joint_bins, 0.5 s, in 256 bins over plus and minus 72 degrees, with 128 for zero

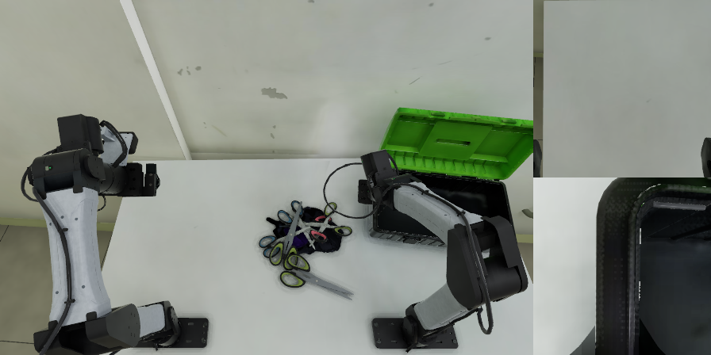R joints 15 94 57 -27 17 17, 372 -256 70, 48 -16 -86, -12 -99 12, 12. L joints 13 77 98 -84 7 11, 274 350 302, 46 -2 -89, -1 -100 2, 98. Camera -98 35 918, 53 3 -85, 1 -100 -3

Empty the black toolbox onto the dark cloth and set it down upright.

128 128 128 128 128 128 0 128 128 128 128 128 128 255
